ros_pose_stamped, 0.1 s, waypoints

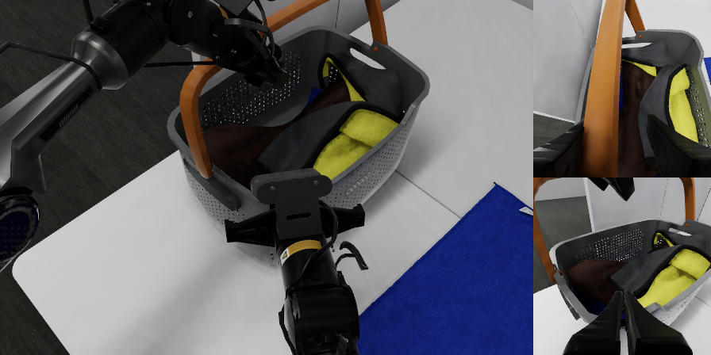R 437 280 204, 55 76 -35, 81 -59 0, 3. L 525 422 286, 66 11 -74, 4 -99 -12, 57. Camera 140 4 769, 41 43 -80, 72 -69 0
right_pose: {position: {x: 0.4369, y: 0.2805, z: 0.2040}, orientation: {x: -0.731, y: -0.372, z: -0.509, w: 0.260}}
right_gripper: {position: 0.0033}
left_pose: {position: {x: 0.5247, y: 0.4222, z: 0.2857}, orientation: {x: -0.933, y: 0.002, z: -0.356, w: 0.061}}
left_gripper: {position: 0.0574}

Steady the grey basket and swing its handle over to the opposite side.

right_pose: {position: {x: 0.4374, y: 0.2775, z: 0.1745}, orientation: {x: -0.747, y: -0.383, z: -0.487, w: 0.241}}
right_gripper: {position: 0.0028}
left_pose: {position: {x: 0.5325, y: 0.3836, z: 0.2882}, orientation: {x: -0.933, y: 0.007, z: -0.351, w: 0.084}}
left_gripper: {position: 0.0564}
